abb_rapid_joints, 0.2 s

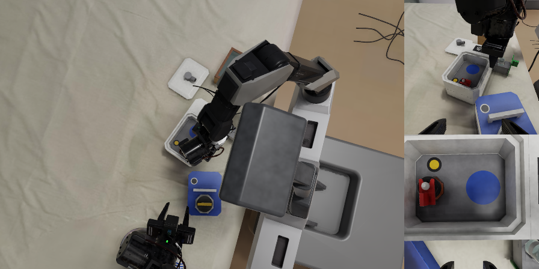R joints 51 118 -75 33 -15 68, 243 -66 123, 2 2 -100, -32 -95 -2, 23. L joints -17 89 -57 21 -35 63, 283 144 244, 6 -70 -71, -100 -9 0, 47. Camera 235 71 1062, 5 -17 -98, -96 -28 0
T_ROB_R: MoveAbsJ [50.7,117.7,-74.5,32.6,-15.3,68.1], vmax, fine, tool0;
T_ROB_R: g_MoveTo 22.8;
T_ROB_L: MoveAbsJ [-17.4,88.9,-56.7,21.2,-35.3,63.1], vmax, fine, tool0;
T_ROB_L: g_MoveTo 47.3;

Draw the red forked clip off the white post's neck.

T_ROB_R: MoveAbsJ [47.9,128.9,-96.7,43.0,-14.6,65.7], vmax, fine, tool0;
T_ROB_R: g_MoveTo 23.5;
T_ROB_L: g_MoveTo 48.0;
